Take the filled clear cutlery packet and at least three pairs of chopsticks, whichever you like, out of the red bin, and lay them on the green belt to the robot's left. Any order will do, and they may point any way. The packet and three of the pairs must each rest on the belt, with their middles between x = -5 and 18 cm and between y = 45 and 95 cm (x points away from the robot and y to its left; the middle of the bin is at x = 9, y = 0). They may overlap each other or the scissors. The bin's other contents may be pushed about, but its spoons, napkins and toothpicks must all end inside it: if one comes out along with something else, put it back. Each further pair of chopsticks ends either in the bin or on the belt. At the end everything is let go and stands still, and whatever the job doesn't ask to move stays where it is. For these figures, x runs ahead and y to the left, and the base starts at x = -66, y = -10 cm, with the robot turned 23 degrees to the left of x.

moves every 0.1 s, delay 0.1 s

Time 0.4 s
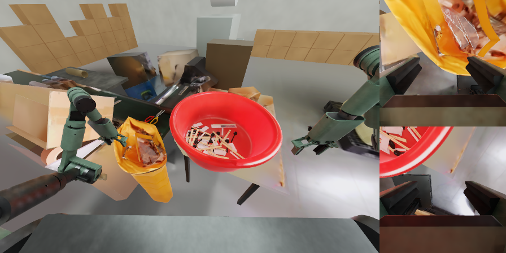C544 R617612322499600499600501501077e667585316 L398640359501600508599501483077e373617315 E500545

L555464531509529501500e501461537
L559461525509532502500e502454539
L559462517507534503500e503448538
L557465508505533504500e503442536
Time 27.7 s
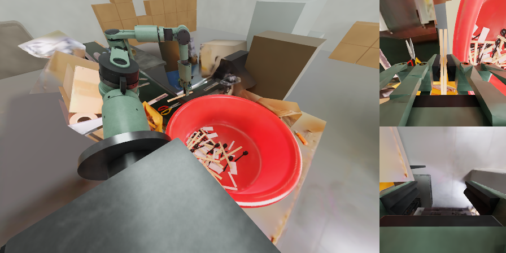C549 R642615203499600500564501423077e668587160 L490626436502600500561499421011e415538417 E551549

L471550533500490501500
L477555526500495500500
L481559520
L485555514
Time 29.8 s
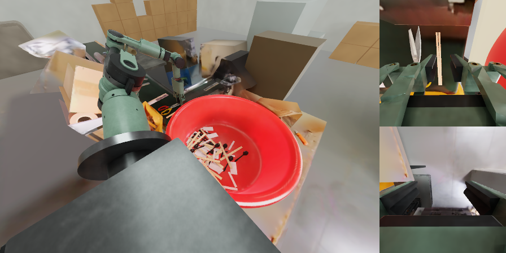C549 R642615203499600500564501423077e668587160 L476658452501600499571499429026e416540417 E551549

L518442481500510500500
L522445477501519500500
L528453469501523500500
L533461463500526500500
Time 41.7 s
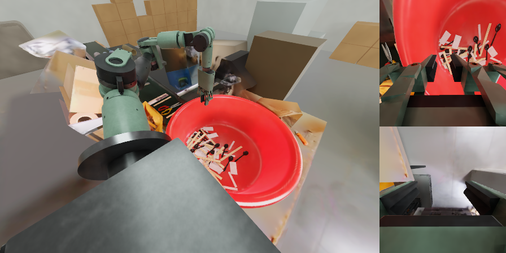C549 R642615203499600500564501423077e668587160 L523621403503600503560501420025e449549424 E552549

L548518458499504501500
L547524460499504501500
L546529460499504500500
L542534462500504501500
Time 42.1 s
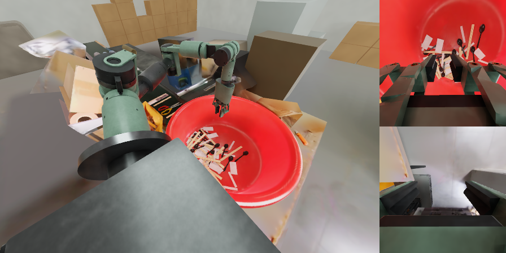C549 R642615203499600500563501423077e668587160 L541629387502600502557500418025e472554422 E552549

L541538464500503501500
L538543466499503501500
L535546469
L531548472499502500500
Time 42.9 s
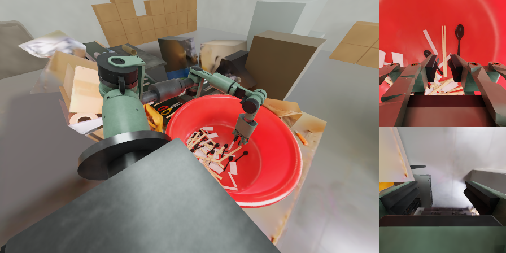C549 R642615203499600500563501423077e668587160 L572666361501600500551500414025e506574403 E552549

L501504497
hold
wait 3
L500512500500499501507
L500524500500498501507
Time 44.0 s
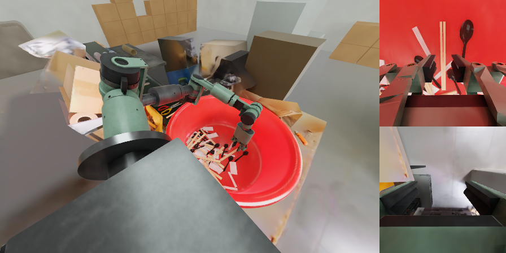C549 R642615203499600500563501423077e668587160 L573680361501600500554500416030e507582399 E552549

L499520499
L499514499
L500507500500500500478
L500502500500500500478
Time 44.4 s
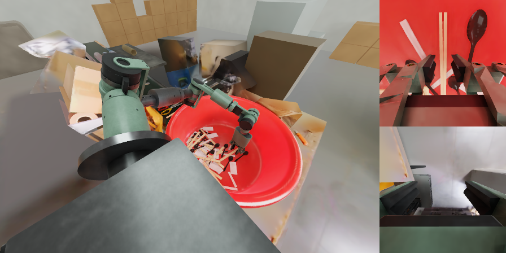C549 R642615203499600500563501423077e668587160 L572690361500600499555500416026e507587397 E552549

L500500500500501500486
hold
hold
hold
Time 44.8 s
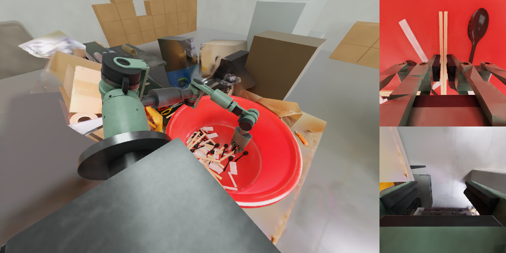C549 R642615203499600500563501423077e668587160 L572690361500600499554500416011e507587397 E552549

L500493500
L500486500
L500474500
L500464501
L501459501
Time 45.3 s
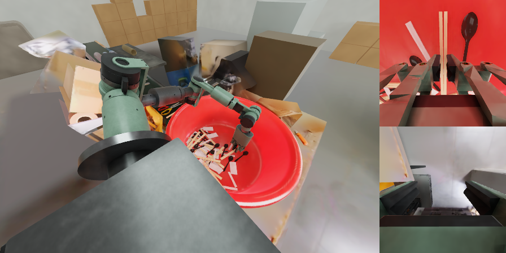C549 R642615203499600500563501423077e668587160 L572682360499600499553500415011e507583398 E552549

L501458500
L501467500
L501476501
L501488501
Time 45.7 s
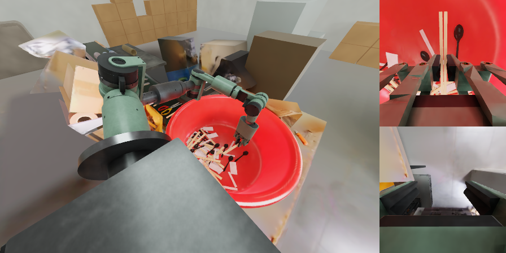C549 R642615203499600500563501423077e668587160 L573667360500600499553500415011e508576401 E552549

L501497500
hold
hold
L493489506
L487478512
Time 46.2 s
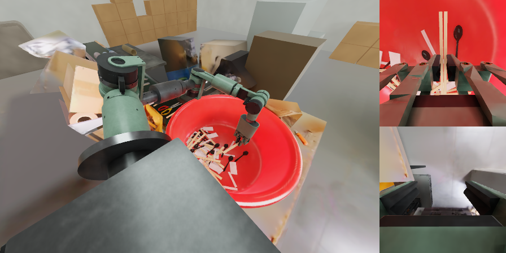C549 R642615202499600500563501423077e668587160 L572664360500600499553500415011e507574402 E552549

L480467520501499500500
L473460526
L468458531500498499500
L465459534
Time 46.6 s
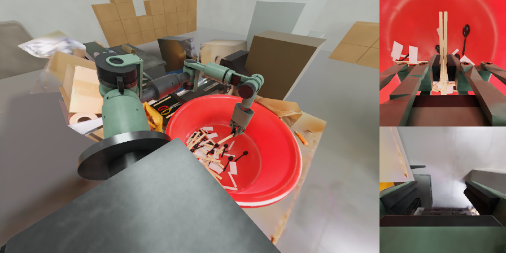C549 R642615203499600500563501423077e668587160 L562650369500600500554500416011e497567410 E552549

L463463536500498500500
L461466537500497500500
L459470538500497500500
L458473539500497500500
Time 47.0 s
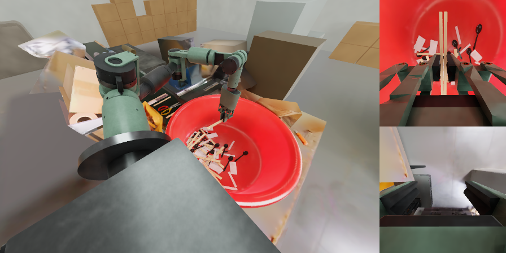C549 R642615203499600500564501423077e668587160 L548635383500600500557500418011e481559419 E552549

L457477541500497500500
L456481542501496500500
L454484542501496500500
L453487542500497500500
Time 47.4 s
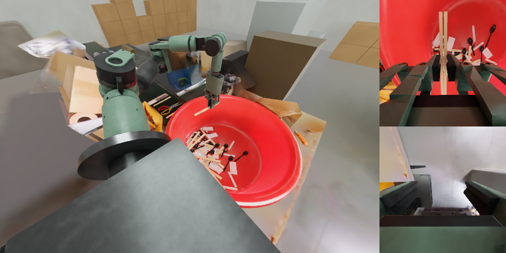C549 R642615203499600500564501423077e668587160 L527624403500600500560500420011e454551424 E552549

L453492543500496500500
L453495543500496500500
L453498543500496500500
L452501543500496500500
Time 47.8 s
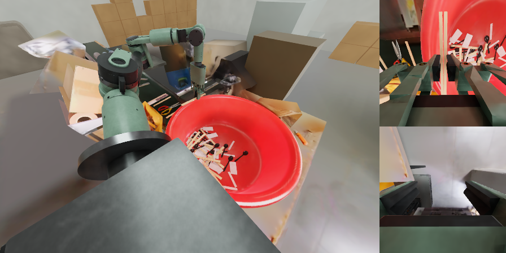C549 R642615203499600500564501423077e668587160 L507621421500600501563500422011e431545422 E552549

L452505542500497500500
L452508542500496500500
L452511542500496500500
L453514541500497500500
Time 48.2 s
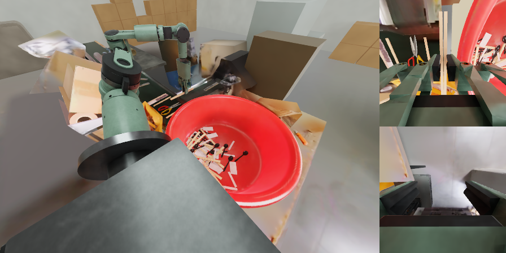C549 R642615203499600500564501423077e668587160 L489622437501600501566500425011e415539417 E552549

L454518541500496501500
L455521540500496501500
L456525538
L457529537500497500500
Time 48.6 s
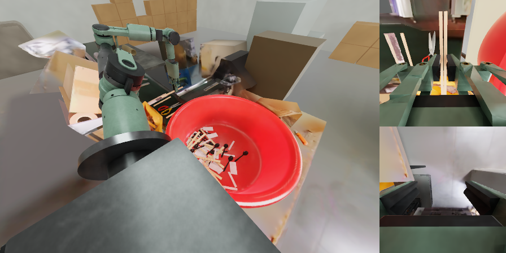C549 R642615203499600500564501423077e668587160 L470630455500600500569500427011e407534412 E552549

L460534535
L462538533
L465542530
L471546526
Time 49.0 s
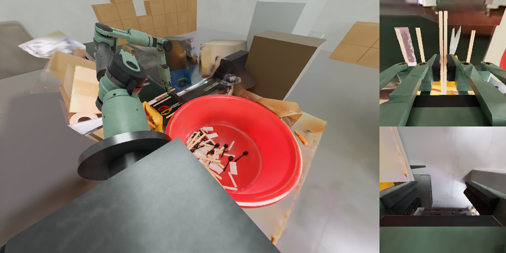C549 R642615203499600500564501423077e668587160 L450646473501600501571500429011e409535413 E552549

L478546519
L484544513
L490538508
L495533503
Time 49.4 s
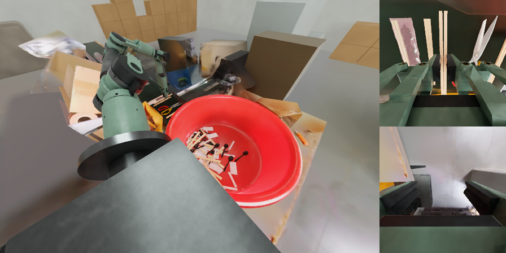C549 R642615203499600500564501423077e668587160 L441665481500600501571500429011e416543417 E552549

L498524500
L500517499
L501509500500500500516
L500502500500500500516
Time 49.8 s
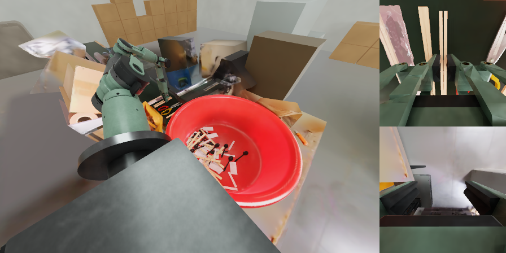C549 R642615203499600500564501423077e668587160 L440674482500600501571500430011e420549419 E552549

L500500500500500500513
hold
hold
hold
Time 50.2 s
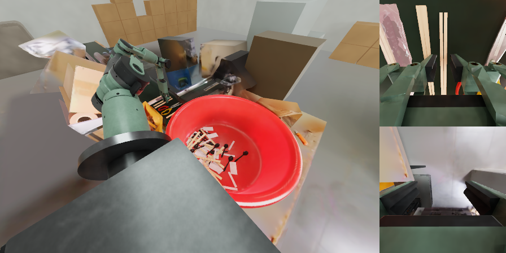C549 R642615203499600500564501423077e668587160 L441675482500600500571500430026e420549419 E552549

L500488500
L500477500
L500463501
L500453500
L500450502
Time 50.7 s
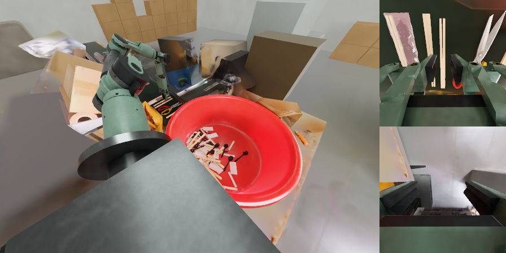C549 R642615203499600500564501423077e668587160 L441663481500600500571500430026e416543417 E552549

L500452501
L501462501
L501471501
L501485500
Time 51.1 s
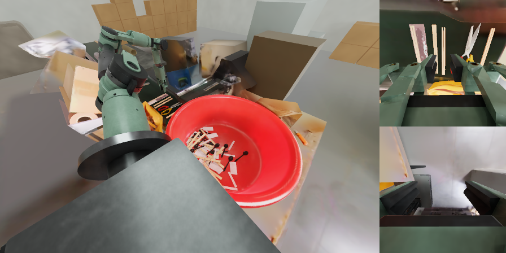C549 R642615203499600500564501423077e668587160 L440645481500600500571500430026e411536414 E552549

L500496500
L500500500
hold
hold
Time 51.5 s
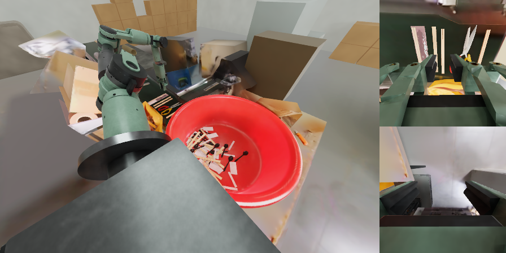C549 R642615202499600500564501423077e668587160 L441643481501600500571500430026e410536414 E552549

hold
hold
hold
hold
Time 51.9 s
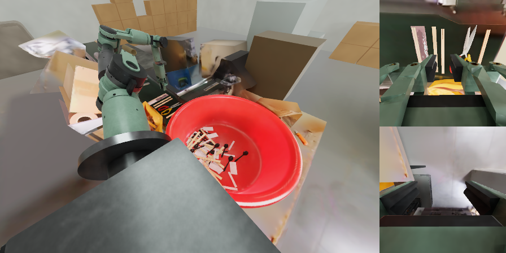C549 R642615202499600500564501423077e668587160 L441643481501600500571500430026e410536414 E552549

hold
hold
hold
hold
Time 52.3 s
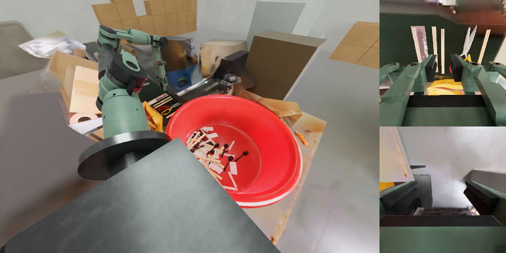C549 R642615202499600500564501423077e668587160 L441643481501600500571500430026e410536414 E552549

hold
hold
hold
hold
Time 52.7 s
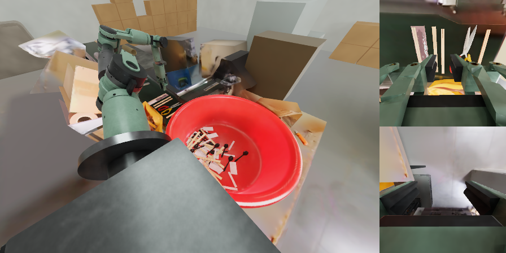C549 R642615202499600500564501423077e668587160 L441643481501600500571500430026e410536414 E552549

done
